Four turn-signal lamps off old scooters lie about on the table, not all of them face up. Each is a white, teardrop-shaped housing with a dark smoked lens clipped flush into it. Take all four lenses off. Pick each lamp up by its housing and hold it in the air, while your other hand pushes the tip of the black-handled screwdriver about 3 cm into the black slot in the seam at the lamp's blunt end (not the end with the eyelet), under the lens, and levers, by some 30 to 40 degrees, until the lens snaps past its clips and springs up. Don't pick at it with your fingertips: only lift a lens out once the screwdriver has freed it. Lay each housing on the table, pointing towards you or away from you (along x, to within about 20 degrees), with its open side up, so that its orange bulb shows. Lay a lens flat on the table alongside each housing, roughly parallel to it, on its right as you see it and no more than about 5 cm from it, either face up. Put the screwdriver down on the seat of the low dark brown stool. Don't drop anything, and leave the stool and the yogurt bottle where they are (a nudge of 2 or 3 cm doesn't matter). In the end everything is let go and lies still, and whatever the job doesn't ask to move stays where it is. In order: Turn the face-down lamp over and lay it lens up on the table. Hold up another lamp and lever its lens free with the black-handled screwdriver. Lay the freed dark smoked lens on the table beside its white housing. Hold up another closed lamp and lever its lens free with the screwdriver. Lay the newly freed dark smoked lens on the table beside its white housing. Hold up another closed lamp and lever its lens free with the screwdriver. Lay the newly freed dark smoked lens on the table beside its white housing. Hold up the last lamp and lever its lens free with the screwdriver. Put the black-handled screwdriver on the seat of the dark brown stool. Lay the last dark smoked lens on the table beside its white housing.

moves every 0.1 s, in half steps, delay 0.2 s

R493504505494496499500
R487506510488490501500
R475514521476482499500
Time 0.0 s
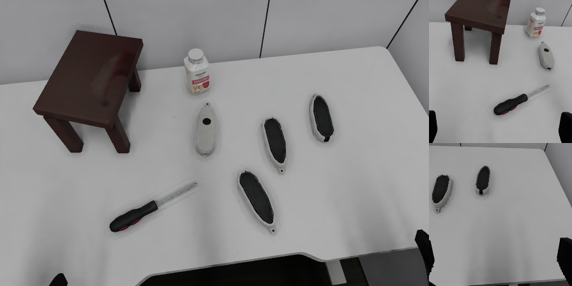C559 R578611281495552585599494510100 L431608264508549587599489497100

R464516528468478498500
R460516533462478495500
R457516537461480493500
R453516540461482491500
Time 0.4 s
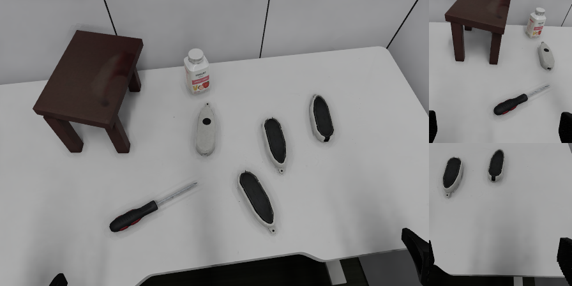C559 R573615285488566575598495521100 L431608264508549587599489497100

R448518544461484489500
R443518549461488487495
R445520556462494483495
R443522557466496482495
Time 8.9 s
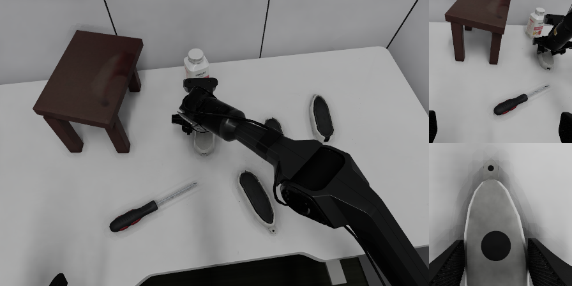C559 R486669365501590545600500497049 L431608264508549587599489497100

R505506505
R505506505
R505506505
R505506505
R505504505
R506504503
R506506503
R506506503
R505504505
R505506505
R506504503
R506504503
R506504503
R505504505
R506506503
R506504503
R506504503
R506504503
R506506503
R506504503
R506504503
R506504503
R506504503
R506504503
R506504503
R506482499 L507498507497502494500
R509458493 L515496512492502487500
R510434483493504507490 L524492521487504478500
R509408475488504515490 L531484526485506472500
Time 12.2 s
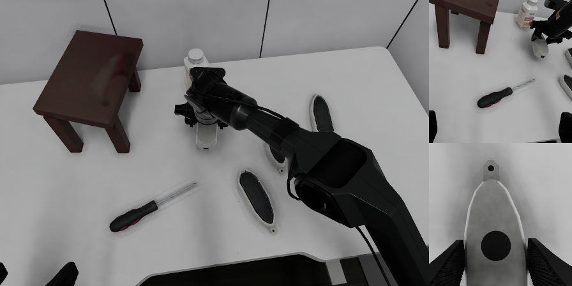C559 R488657362494592539599509494049 L436608268519557580596474496100

R502408454474506543490 L547472544481504455500
R500412454476506545490 L549472544481504455495
R495412455478506548490 L549472544480502453495
R493414457478508550490 L549472544480500453500
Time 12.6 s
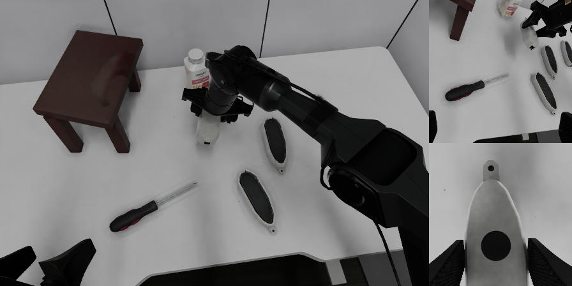C559 R490645356477594526595528485049 L443605274534561572588452498098

R493412459480508550490 L549470544480502453500
R493410459482508550490 L549470542479502455500
R493410459482510550490 L552472539477504457500
R493408461483512552490 L552474539477502457500
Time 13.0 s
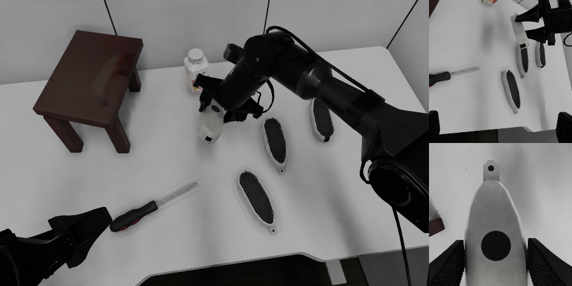C559 R492635349456588516584547474049 L451602281549559564573432506096

R493408461483512552490 L551472543477500457500
R493406461485514553490 L551468545477498457495
R493406461488514551490 L551468545477498457495
R493404461488514551490 L551468545475498457500
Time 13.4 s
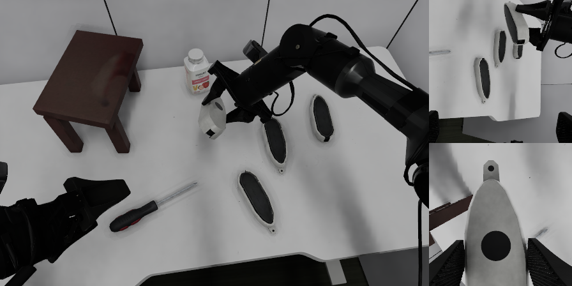C559 R493625344437577512568562460049 L459599287563555555557419516094

R495402461488516551490 L549468546475498457500
R497402461487516553490 L551468547475496457500
R497400461489518553490 L551468547475496459500
R499402462492518551490 L551468547473496458500
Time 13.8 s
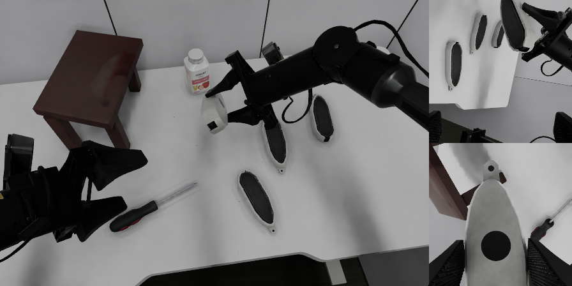C559 R493614338421560513546572448049 L467595294574547548537412529092

R501400462492518551490 L551468547473496458500
R501408462492516547490 L551470547473496460495
R500420464495512542490 L545470542476496463495
R499436472498508532490 L534476532481498471500
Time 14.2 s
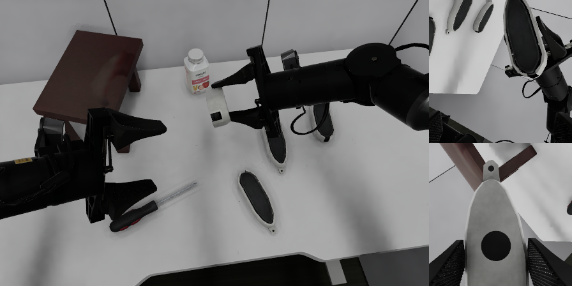C559 R494603332411541520521576439049 L475592301582538542518412544089

R501456472501504524490 L529478528485498476500
R502470470502502518490 L525480523486498480500
R502478470502502514490 L524482521488498482500
R499476476504500513490 L518484516492498485500
